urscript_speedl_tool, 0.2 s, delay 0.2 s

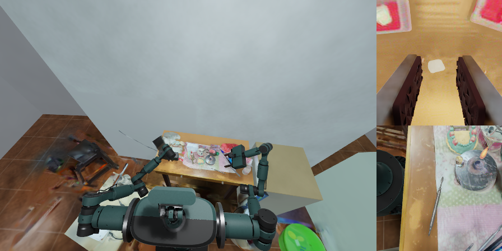R 274 982 469, -63 77 10, 16 1 99, 81. L -153 1154 558, 2 99 13, 99 0 -14, 20. Camera 1177, 0 78 63, 100 0 0

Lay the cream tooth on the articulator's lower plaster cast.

speedl(in_tool([0.000, 0.000, 0.000, 0.00, 0.00, 0.00]), a=5) # right
rq_move(21) # right
speedl(in_tool([-0.001, 0.000, 0.008, 0.00, 0.00, 0.00]), a=5) # left
rq_move(200) # left
